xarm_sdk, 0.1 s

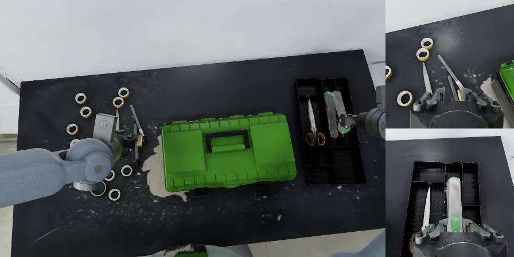R 421 -507 80, 37 -2 -93, -6 -100 0, 28. L 444 142 77, 45 -14 -88, -31 -95 0, 34. Camera 145 -18 1014, 30 -3 -95, -11 -99 0
right.set_servo_cartesian([420.8, -506.7, 80.4, 179.9, -21.8, -3.3])
right.set_gripper_position(231)
left.set_servo_cartesian([443.8, 142.4, 76.6, -179.8, -28.3, -18.1])
left.set_gripper_position(277)

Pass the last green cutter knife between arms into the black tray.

right.set_gripper_position(0)
left.set_servo_cartesian([420.1, 160.8, 72.5, -179.8, -27.9, -11.2])
left.set_gripper_position(278)
